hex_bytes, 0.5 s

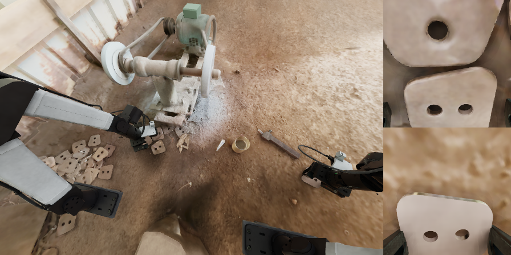R 473 585 5, 3 100 4, 76 0 -64, 69. L -315 588 204, -1 100 8, 36 8 -93, 98. Camera 601, -8 91 41, 100 9 0

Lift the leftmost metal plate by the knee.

8007F98017E38147FC1597FC7FE7FE7F07FD8007C4
